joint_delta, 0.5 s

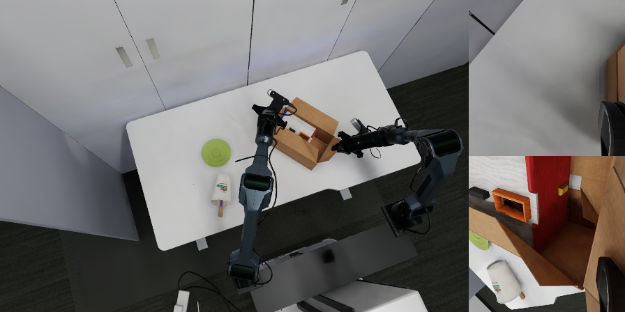R joints -4 110 -39 81 37 -31, 308 -193 148, 23 58 -78, -65 -51 -57, 3. L joints -30 140 -114 -2 34 24, 525 5 176, 44 -30 -85, -74 -65 -15, 0. Camera 48 321 1455, 26 -9 -96, -32 -95 0

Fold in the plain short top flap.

R500500500500500500497 L436492581544446402500
